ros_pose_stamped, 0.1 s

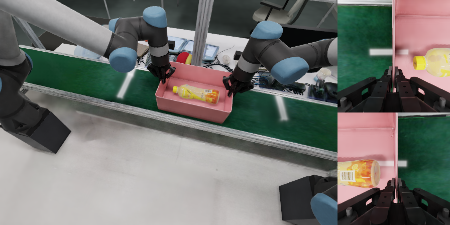R 323 -239 291, 0 6 -100, -1 -100 -6, 4. L 322 78 292, 0 -6 -100, 0 -100 6, 3. Camera -215 -97 844, 55 15 -82, 26 -97 0
right_pose: {position: {x: 0.3225, y: -0.2387, z: 0.2914}, orientation: {x: -1.000, y: 0.004, z: 0.000, w: 0.030}}
right_gripper: {position: 0.0038}
left_pose: {position: {x: 0.3217, y: 0.0785, z: 0.2919}, orientation: {x: 1.000, y: 0.001, z: 0.000, w: 0.030}}
left_gripper: {position: 0.0035}

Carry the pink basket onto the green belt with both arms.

right_pose: {position: {x: 0.3225, y: -0.2387, z: 0.2907}, orientation: {x: -1.000, y: 0.005, z: -0.001, w: 0.030}}
right_gripper: {position: 0.0000}
left_pose: {position: {x: 0.3225, y: 0.0785, z: 0.2898}, orientation: {x: 1.000, y: 0.002, z: 0.001, w: 0.030}}
left_gripper: {position: 0.0001}
